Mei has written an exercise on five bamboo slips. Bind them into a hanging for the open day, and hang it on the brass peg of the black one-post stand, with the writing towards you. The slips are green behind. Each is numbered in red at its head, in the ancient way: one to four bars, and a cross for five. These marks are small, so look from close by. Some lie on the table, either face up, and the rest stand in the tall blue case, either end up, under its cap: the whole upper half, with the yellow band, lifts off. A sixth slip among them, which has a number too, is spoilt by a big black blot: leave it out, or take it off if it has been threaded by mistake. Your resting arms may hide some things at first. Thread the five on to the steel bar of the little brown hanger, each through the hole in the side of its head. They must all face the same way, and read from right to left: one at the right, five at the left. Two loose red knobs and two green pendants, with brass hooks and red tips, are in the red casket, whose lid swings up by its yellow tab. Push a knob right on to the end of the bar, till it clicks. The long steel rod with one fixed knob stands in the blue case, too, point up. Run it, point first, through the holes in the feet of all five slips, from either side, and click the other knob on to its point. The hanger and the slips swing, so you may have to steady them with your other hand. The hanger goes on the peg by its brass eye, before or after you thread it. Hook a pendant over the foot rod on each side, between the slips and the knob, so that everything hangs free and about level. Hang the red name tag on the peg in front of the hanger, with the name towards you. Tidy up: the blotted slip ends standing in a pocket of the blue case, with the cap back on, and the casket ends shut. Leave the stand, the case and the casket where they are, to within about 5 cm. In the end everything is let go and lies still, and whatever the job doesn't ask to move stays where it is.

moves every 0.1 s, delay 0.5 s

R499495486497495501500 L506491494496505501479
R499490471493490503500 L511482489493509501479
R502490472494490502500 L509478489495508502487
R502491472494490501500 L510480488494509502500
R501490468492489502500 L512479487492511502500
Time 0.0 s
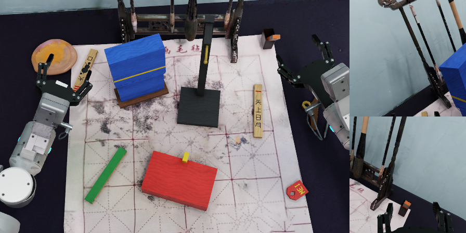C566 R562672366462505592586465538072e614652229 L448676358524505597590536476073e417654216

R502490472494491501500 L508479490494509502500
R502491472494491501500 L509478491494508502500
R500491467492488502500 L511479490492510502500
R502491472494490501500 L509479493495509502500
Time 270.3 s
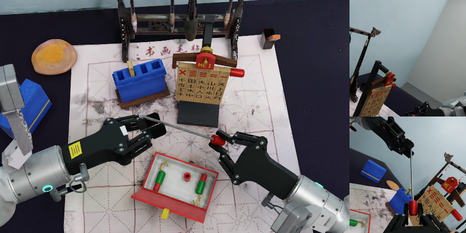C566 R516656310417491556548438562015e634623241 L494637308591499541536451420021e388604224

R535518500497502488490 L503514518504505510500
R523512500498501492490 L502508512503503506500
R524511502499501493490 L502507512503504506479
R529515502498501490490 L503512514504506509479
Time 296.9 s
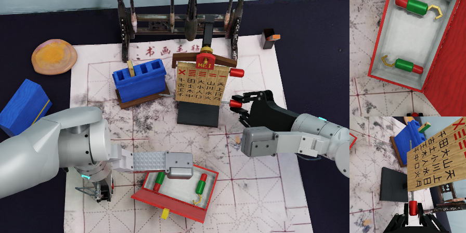C566 R529680338433548557510429570015e631619251 L467704300500600501506501400014e411594261

hold
hold
L500486501500498499490
L501472502500496498490
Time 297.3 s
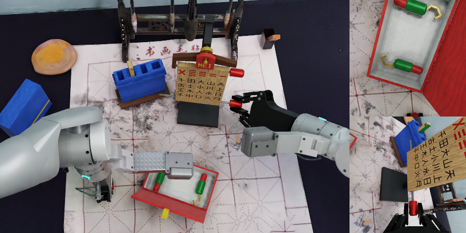C566 R529680338433548557510429570015e631619251 L467704300500600501506501400014e411594261

L503475508501490494490
L505486511501485491490
L503494511500483490490
L503496510500483490490
L502496510500482491490
L503496510500483491490e490508490
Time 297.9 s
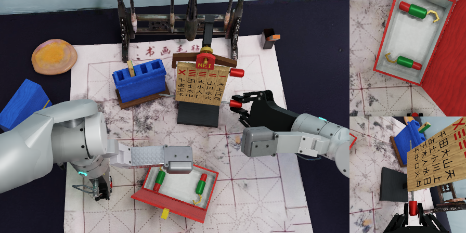C566 R529680338433548557510429570015e631619251 L468698300503600500510500401014e409592259

L503496510500483490490e491506490
L502496511500483490490
L502497511500483491490
L503497510500483491490
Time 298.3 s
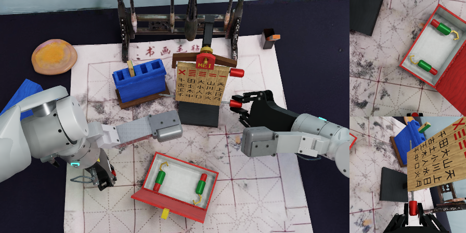C566 R529680338433548557510429570015e631619251 L470695305517599503534497406014e404596254

L504496510500484490490
L503496510500484490490
L502496510500483490490
L502497510500483491490
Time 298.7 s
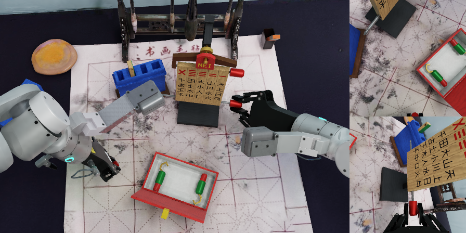C566 R529680338433548557510429570015e631619251 L471693309529595509555491417014e400600250

L503497509500484491490
L504496509500484490490
L503496509499483490490
L502497509499484491490
